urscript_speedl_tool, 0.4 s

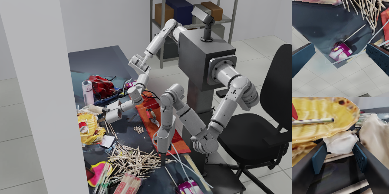R -320 1273 1600, -88 47 0, -1 -2 100, 41. L 95 1062 1069, 3 100 0, 32 -1 95, 94. Camera 1292, 0 56 83, 100 0 0

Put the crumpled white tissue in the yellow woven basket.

speedl(in_tool([0.000, 0.000, 0.000, 0.00, 0.00, 0.00]), a=5) # right
rq_move(188) # right
speedl(in_tool([0.000, 0.000, 0.000, 0.00, 0.00, 0.00]), a=5) # left
rq_move(0) # left
